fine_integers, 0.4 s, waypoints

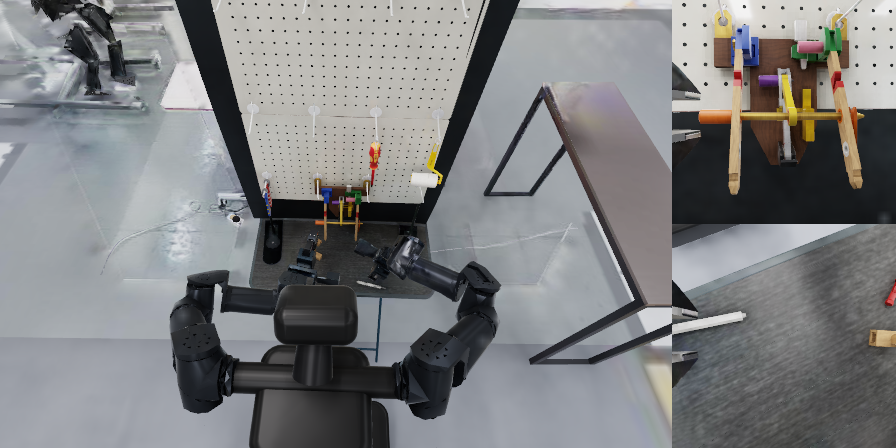R 474 -177 105, 20 24 -95, 90 -43 8, 26. L 538 49 258, 98 -20 0, 1 2 -100, 23. Camera -149 -43 1369, 55 1 -83, 3 -100 1
47412,-17663,10457,-25352,-16204,-4561,2552,53830,4855,25818,-10848,13651,-13454,2324

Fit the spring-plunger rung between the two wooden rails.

46527,-19071,6649,-23732,-18831,-2233,3026,53841,4851,25825,-10842,13651,-13457,2218
